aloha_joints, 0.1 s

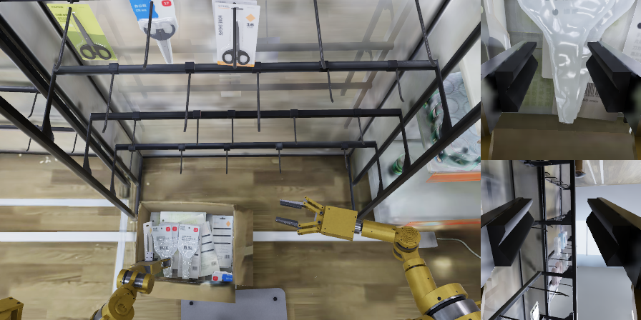R joints -112 63 101 -87 115 66 75, 367 -178 619, 30 93 -21, -95 31 3, 44. L joints 65 111 -145 -23 53 21 -11, 293 278 169, 26 -15 -95, -3 -99 15, 41. Camera 68 -50 1909, 35 -1 -94, -5 -100 -1
[1.142, 1.932, -2.536, -0.399, 0.925, 0.362, -0.198, 0.45, -1.963, 1.105, 1.765, -1.514, 2.004, 1.154, 1.308, 0.49]

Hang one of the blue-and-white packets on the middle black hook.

[1.145, 1.931, -2.496, -0.389, 0.929, 0.368, -0.246, 0.44, -1.963, 1.105, 1.765, -1.514, 2.004, 1.154, 1.308, 0.49]
